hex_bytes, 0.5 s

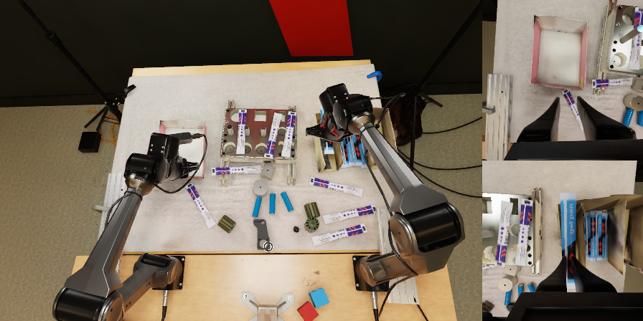R 192 817 403, 3 98 22, 100 -2 -1, 8. L -250 805 308, -3 94 33, 99 0 11, 28. Camera 955, -8 92 38, 100 8 0

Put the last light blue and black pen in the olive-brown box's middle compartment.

747BCDA8B8327F27BCFFF97CDD689F79C832964B6C
